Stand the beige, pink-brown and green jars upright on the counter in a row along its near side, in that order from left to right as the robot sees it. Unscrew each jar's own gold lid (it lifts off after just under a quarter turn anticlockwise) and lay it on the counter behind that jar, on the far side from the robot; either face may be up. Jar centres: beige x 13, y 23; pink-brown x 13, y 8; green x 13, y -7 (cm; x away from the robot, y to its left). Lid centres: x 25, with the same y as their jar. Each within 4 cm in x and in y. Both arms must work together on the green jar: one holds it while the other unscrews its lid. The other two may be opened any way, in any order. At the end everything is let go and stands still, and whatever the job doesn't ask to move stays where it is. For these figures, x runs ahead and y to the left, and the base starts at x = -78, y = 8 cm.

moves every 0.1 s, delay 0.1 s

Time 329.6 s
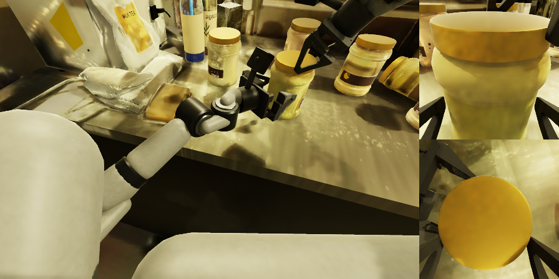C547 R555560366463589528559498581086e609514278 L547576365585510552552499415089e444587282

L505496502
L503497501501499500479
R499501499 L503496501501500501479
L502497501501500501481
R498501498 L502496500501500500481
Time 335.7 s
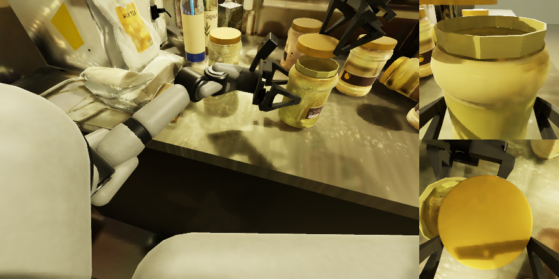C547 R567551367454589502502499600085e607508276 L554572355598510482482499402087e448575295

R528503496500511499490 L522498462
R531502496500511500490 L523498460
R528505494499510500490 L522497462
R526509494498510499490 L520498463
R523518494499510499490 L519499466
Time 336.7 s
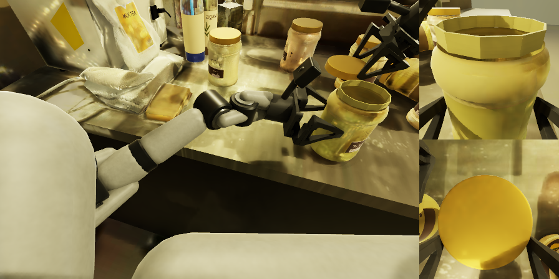C547 R585566364456588516531498595085e612509266 L567575332598511483483498402087e447580289

R502541497498505500490 L505498493
R502543496498505500490 L504497495502501498490
R501542495498505500490 L504498495502501498490
R500536495498504500490 L504499495
R501529496498503500490 L504499495
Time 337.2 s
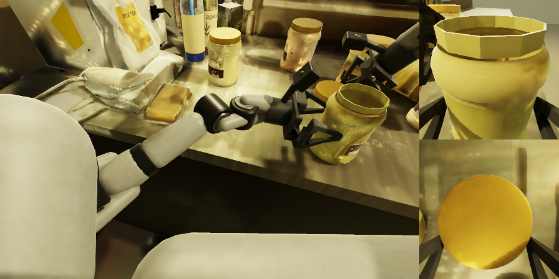C547 R586581364457588519538498593085e613513268 L567576332598510483483498401087e447581289

R500525497 L503500495
R499518497 L504500495
R498516497499501500490 L504500495
R500515497 L503500495
R500515496 L503500495
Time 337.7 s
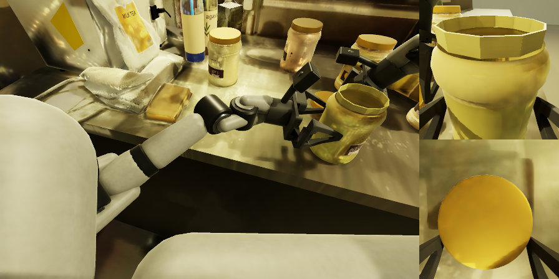C547 R586589364458588521541498591085e613516269 L567576332598510483483499401087e447581288

R499515496 L503499496
R499513497499501500490 L503500496
R499513497 L502500497
R500513497
R499512497
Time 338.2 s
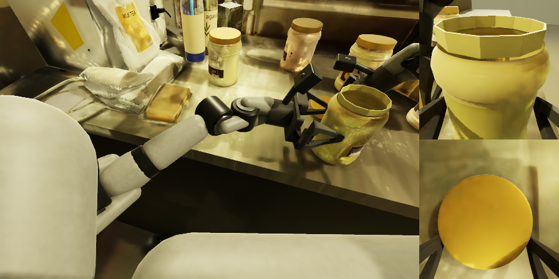C547 R586593364458588521541498591085e614517269 L568576331598510483483500402087e447582288

R499509497498500500514 L500500499500500500514
R500507497498500500506
R502506497499500499505
R502506497
R501506497 L499502500
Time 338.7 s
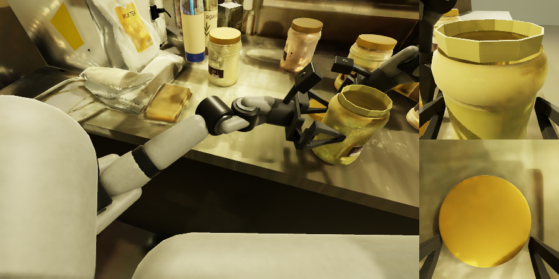C547 R585594364458588521541498591089e614517270 L568575331598509482482500402090e447582288

R501506497 L499503500
R501505498 L499502500
R501503498
hold
hold
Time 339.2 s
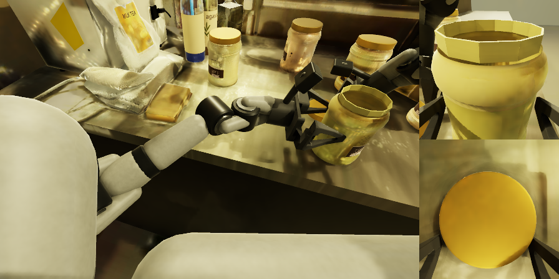C547 R585595363458589520541499591089e614518270 L568575331598509482482500402090e447582288

hold
R503499499 L497501500
R505498498 L494501501
R506493498500501500500 L487501504
R507489499500502500500 L481499506
R496481509499506501500 L478498510501498500500
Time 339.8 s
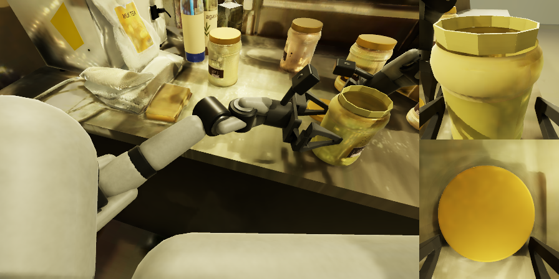C547 R587595363459589520542499591089e614517270 L566576330598510481481499402090e445581288

R486475519500509501500 L477498514501497500500
R484479518501505501500 L485498510
R483481519502505500500 L488498509500498500500
R483482521500509500500 L488497508500497500500
R476477527501510500500 L485497511501496500500
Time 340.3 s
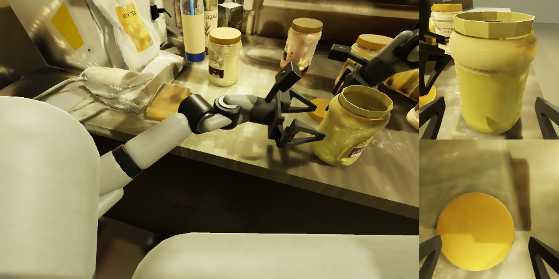C547 R583588369462589524553500585089e611516273 L559576333598511484483499401090e441579286

R480480519502505501500 L490498509
R484481518502505502500 L490498510
R487480522502510502500 L487497512501496500500
R484477525503510502500 L486497514501496500500
R483474525505510505500 L486497514500495500500
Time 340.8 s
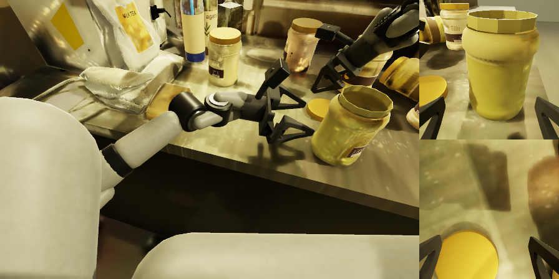C547 R574579380465588532566499575089e607517281 L553576336598512487487500401090e437578284

R490472527506512506500 L484497516500494500500
R497479521505510505500 L487498514501495500500
R498481520505511505500 L487498514501495500500
R496478523506513507500 L486497517501494500500
R497480520506510505500 L487497516501494501500
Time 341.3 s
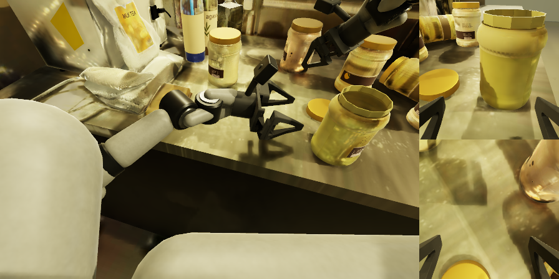C547 R572569391465581547579498561089e604517286 L549575340599513493493499400090e435577283

R497481519506510505500e498509508 L487497514500494501500
R497479524507512506500e496511511 L486496515500494500500
R496483519506509505500 L487497515501495501500
R495483519506510504500 L487499515501495501500
R498478524509513505500 L484498517500493501500
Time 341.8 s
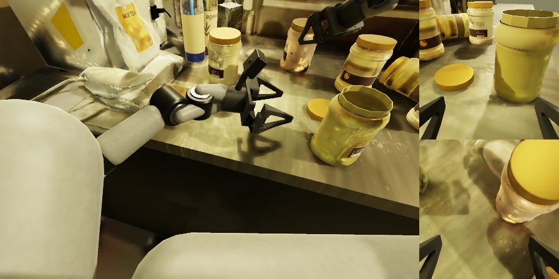C547 R571559402471572563590498543089e602521290 L544575345599514500500500400090e432575282

R497480520507509504500 L486498516500494501500
R502485517508510504500 L487499514500494501500
R508486518509513504500 L485498516500494501500
R507488514507509503500 L486498515501495501500
R505495510505506503500 L489499513500495500500
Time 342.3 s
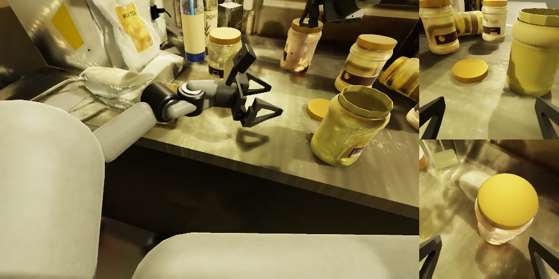C547 R574551411482560578597497525089e600524293 L538574350598516507507500400090e430574281

R509498510506507503500 L489498513500495500500
R511501509505507502500 L488499514500495501500
R505500505503503501500 L491499510500496501500
R502498505 L493499508501497500500
R501498507502501501500 L493498508
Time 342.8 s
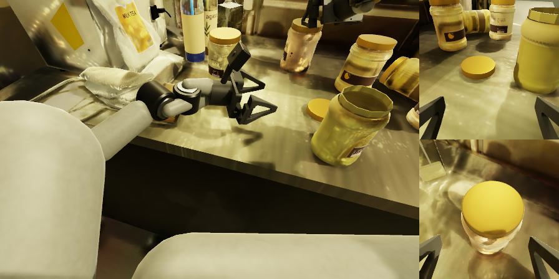C547 R577552414487556582598498517089e599526294 L536574353598516511511499401090e429573280

R501501508 L493498508
R500502507e494497503 L493498508501497500500
R499500505501501501500e496495501 L494497508
R499499504 L494498507
R496495506 L495498507
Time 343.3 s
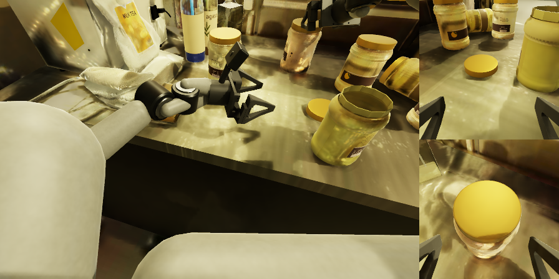C547 R578554417488555583599498515089e598526295 L535574354598517512513500401090e429573280

R498496504 L495498507
R498496503 L495498507
R499495502 L497498504
R499495502 L499499502
R499495501 L499499502
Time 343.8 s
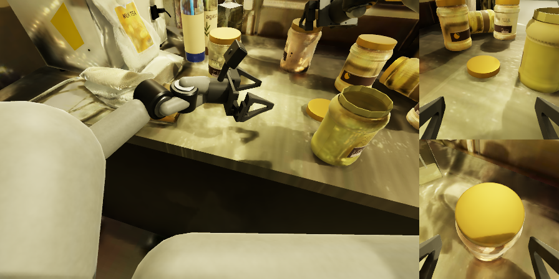C547 R577555417488555583599499515089e597526296 L534573354598516513513500401090e429573280

R499495501 L499499502
R499496501
R499497501
R500497500
R500498500
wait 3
R500501501500500500493
R500503502500500500493
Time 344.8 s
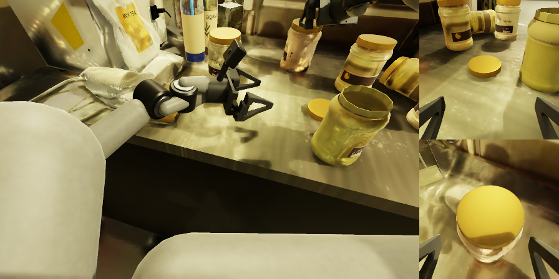C547 R577554418488554583599499515087e597526296 L534573355598516514514500401090e429573280

R501507504501500501504
R501511505501500501506
R501515506
R501517507
R499511508
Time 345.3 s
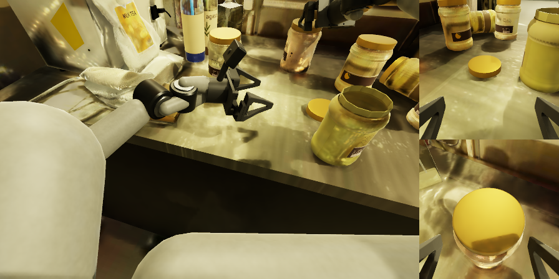C547 R577557421487553584599499515088e595528298 L534573355598516514514500401090e429573280

R498507508
R497504509
R497503509
R497500509
R496499508
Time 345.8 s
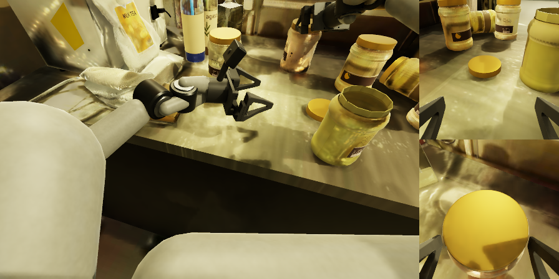C547 R577559425487553584599500515088e591529301 L534573355598516514514500401090e429573280

R497500507
R497501507
R497502505
R496502503
R497502501499499500480e495495501
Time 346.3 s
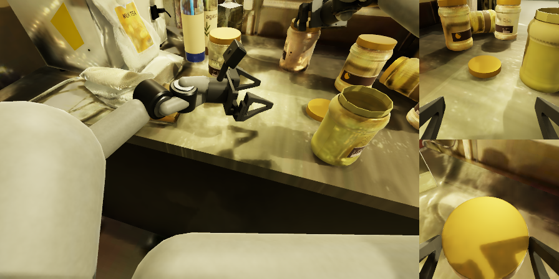C547 R577558428488553584599500515088e586528303 L534573355598516514514500401090e429573280

R497502500499499500480e496495501
R498501500500500499482
R499501500500500500482
R499501500500500500482
R500499499
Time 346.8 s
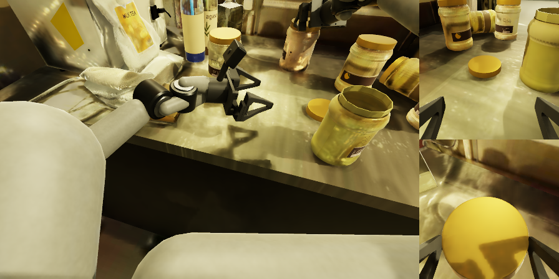C547 R577558428487553584599499515087e585527304 L534573355598516514514500401090e429573280

R499495500
R498490497499499500490
R498483494500498500490 L499500501499499500500
R494480482501493500490 L498501502500497500500
R493479473502489500490 L496502504500495500500
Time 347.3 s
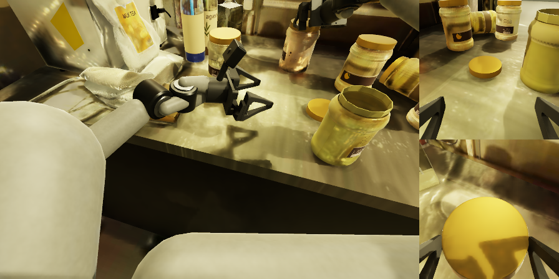C547 R574557425483555582598500520087e589525301 L534573356597516516516500401090e429573280

R495483467502489500490 L495503504500494500500
R499490466501490500490 L497501502500495499500
R498494469501491500490 L498501501500496499500
R493491471502492500490 L498501500500495499500
R488489470503493500490 L498500500500494499500
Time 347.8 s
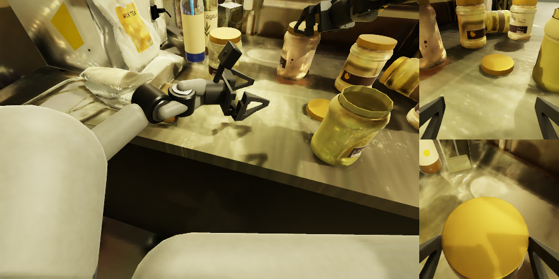C547 R569556408469555577592500538087e603522289 L531575359595515526526500404090e428575278

R485489472502493501490 L498500499500494499500
R486490473502494501490 L498501500500494499500
R487490472502495500490e514496480 L498500499500494498500
R485489472503495500490e513496481 L499500499500495498500
R484491473502495500490 L499500499500495498500e497497497
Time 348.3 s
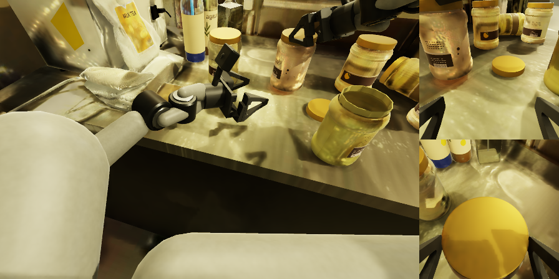C547 R559555392459555572587500550087e610519279 L530575360592513537537500407090e428577276

R485493472502495501490 L499499500501494499500e496496497
R485493473502495500490 L501502497500495499500
R484490473503495500490 L503501495500495499500
R485489474503495500490 L503503496500495498500
R486489476503496501490 L504504495500496499500
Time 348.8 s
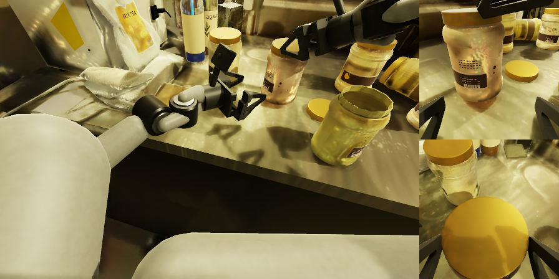C547 R551556377451555568581501558087e614517272 L528574362587509548548500412090e427577274

R492489487503498501490 L504504495e498495500
R494493491502498500490 L507501496500499499500e499494503
R494495491 L506501499
R492497489502498500490 L505502501499498500500
R493495492503498500490 L506503499
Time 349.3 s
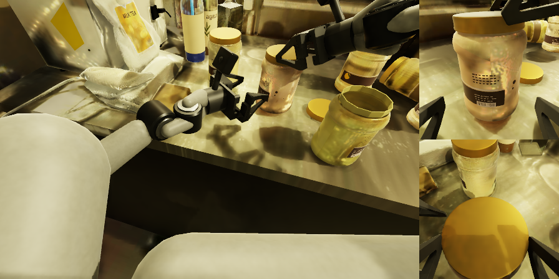C547 R546557370448555565579501562087e615515268 L528574362585508553553500415090e428577274

R498496498503499500490 L507503498
R500499500 L508504499
R500502501 L508505500
R499502500 L508504500500500500500e502495507
R499503500 L508504500e501494507
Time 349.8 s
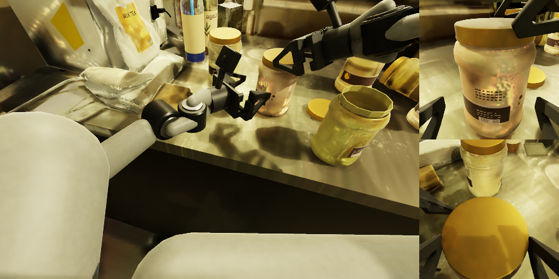C547 R545558369447554566578501562087e615515267 L531574363584507553553499415090e429577276

R500505500 L507502500
R500504500 L504501500
R501503500 L505501497
R501502500 L504503496
R501502500 L504503496
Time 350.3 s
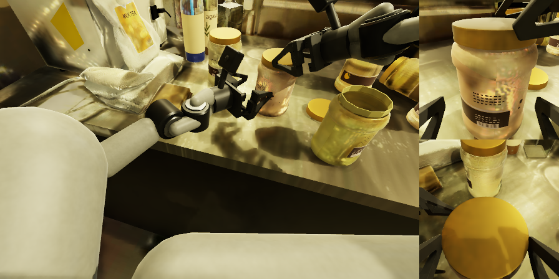C547 R545558369447553566578500562087e615516267 L532574364584507553553499415090e429576277

R501502499 L503502498
R501502499 L502501499
R501502499
R501502500
R501502500
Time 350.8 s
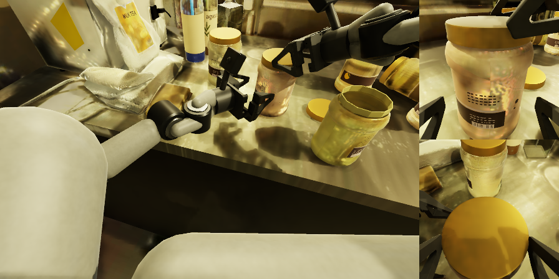C547 R545558369447553566578500562087e615516267 L533575363585507553553499415090e430576278

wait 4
L502500501
L504500503
L509499506
L513499508
L515498508500501501500
L514497508
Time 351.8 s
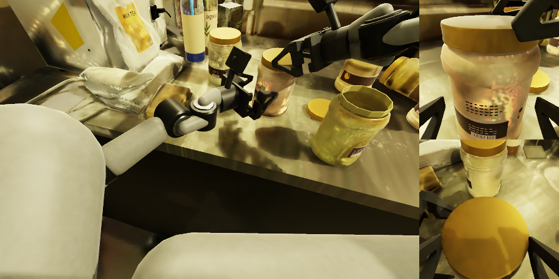C547 R545558369447553566578500562087e615516267 L536575366585508553553500415090e433577280

L511498507
L509499504
L506500502
L504500501
R498501499 L502500500499500500478
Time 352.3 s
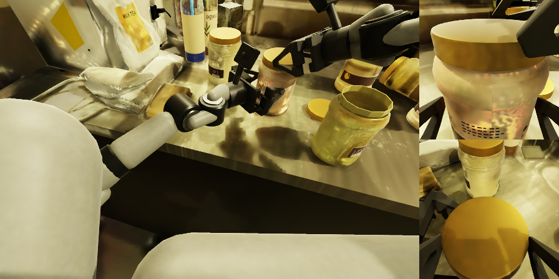C547 R546558370448553567579499562087e615516267 L540575369585508553553500415090e437578283

R498500499 L501500500499500500478
R498501499 L501500500499500500480
R498501499 L501500500499500500481
R498500499 L501500500500500500481
R498500499499497500490
R499500499500495500490
R499500499500489500490
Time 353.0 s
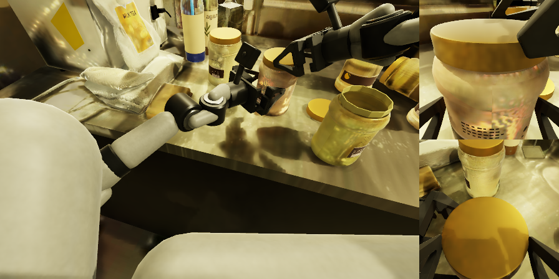C547 R546558370447553566578499563087e615516267 L540575369585508553553500415089e437578284

R499500499499485500490
R499500500499482501490
R499501500500481501490
R499500500500480501490 L500499500500502500490
R498500500500480500490 L500499500500503500490
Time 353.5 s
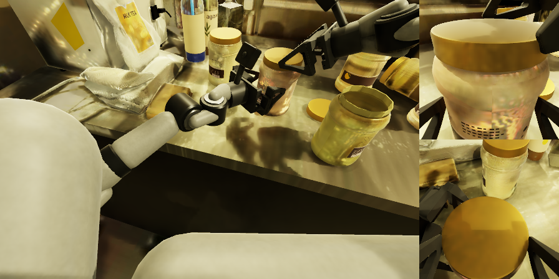C547 R547558370429553547555499584087e615517268 L541575369585508552553500415089e437578284

R498499501500480500490 L499500502500508500490
R497498501500480501490 L497500502500513500490
R496498502500479501490 L497500503500517500490
R495498502500479501490 L497499503500518500490
R495498502501480501490 L497500504500519501490
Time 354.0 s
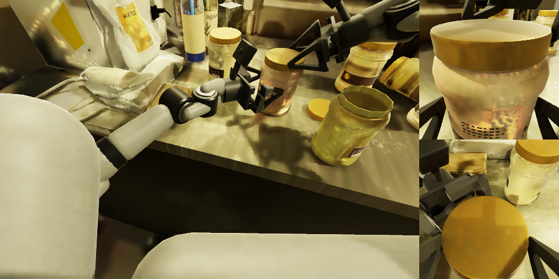C547 R547558371418554519523501597087e614522275 L541575369595508531531500405089e438575287

R495498503501480501490 L497499504500519500490
R496498502501482501490 L497498504500517500490
R495498502501484501490 L498498503500514500490
R497496502501489500490 L499498503501509500490
R497494501501493500490 L500498502501506500490
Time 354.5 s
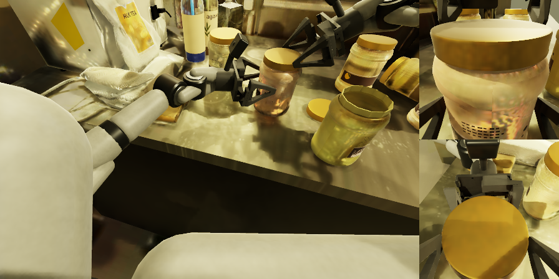C547 R547558372415553496496501600087e610527283 L540574371600508505505500400088e441571292

R498489501502497500490
R498484501 L500498501
R498483500 L499498501
R497481500502498501490 L499498501
R497481501
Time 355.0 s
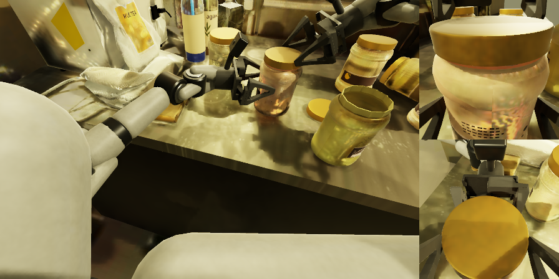C547 R547557372416554494494502600087e609527285 L540575371600508502502500400088e442571293

R497481501
R497479501503499501490
R497479501503499501490
R497480501503499501490
R497482501503499501490
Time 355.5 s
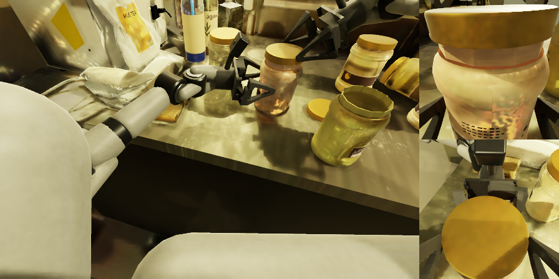C547 R547555371416554493494503600087e608526285 L540575371600508502502501400088e442571294

R498485502503499501490
R499486502503499501490
R500487502503500501490
R500487502503500501490
R501487503503500501490
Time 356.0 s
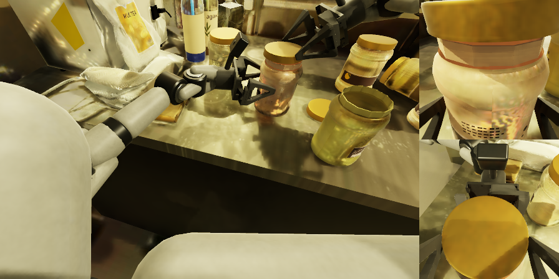C547 R546554371416554492493503600087e608526285 L540575371600508502502501400088e442571294

R501490502
R500494501
R500498500
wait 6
L500498499
R500499500 L500495499
R501498500500501500490 L499491491
R502498500500502500490 L496490483
